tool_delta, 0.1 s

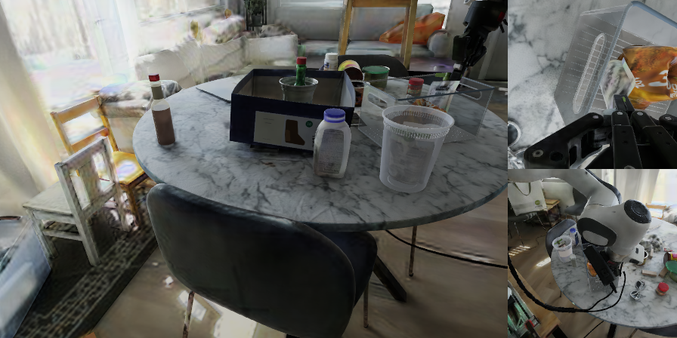R 490 223 796, -29 94 -18, -80 -34 -50, 3. Camera 358, -2 51 86, 100 3 0

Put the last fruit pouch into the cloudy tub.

R499498500500501499497
